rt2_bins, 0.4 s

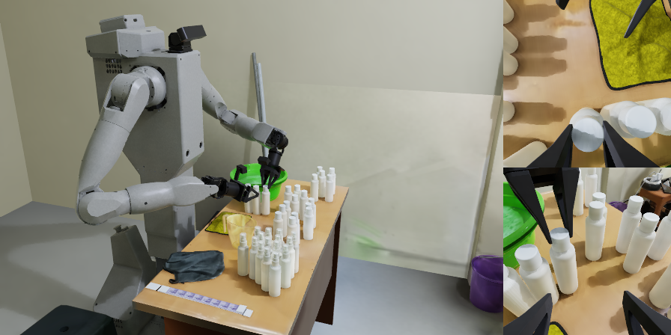R 376 35 142, 53 77 -36, 82 -57 0, 59. L 404 138 137, -9 -56 -82, -99 17 0, 24. Camera 973 -1588 884, -33 88 -34, 94 35 0

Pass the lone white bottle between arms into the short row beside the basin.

0 128 128 128 128 128 128 87 124 126 122 128 128 128 221
